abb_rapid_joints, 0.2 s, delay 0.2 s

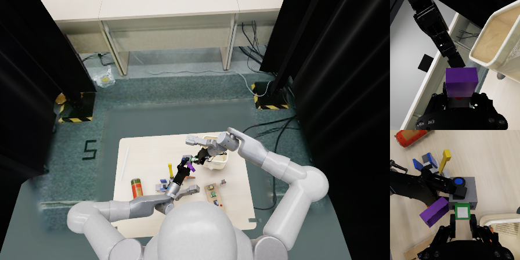R joints 95 39 -101 -93 74 48 33, 434 -21 231, 3 55 -84, 95 -28 -15, 23. L joints -60 45 114 -115 -15 24 55, 433 23 203, 87 -50 -1, -25 -43 -86, 30. Camera 48 -8 1299, 46 -1 -89, -6 -100 -2
T_ROB_R: MoveAbsJ [94.6,39.3,-100.5,-93.3,73.6,47.8,32.9], vmax, fine, tool0;
T_ROB_R: g_MoveTo 22.6;
T_ROB_L: MoveAbsJ [-60.0,45.1,114.1,-115.2,-14.6,24.2,55.0], vmax, fine, tool0;
T_ROB_L: g_MoveTo 29.9;

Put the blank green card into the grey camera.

T_ROB_R: MoveAbsJ [94.0,38.2,-100.4,-92.6,73.9,47.7,32.1], vmax, fine, tool0;
T_ROB_R: g_MoveTo 0.0;
T_ROB_L: g_MoveTo 0.0;
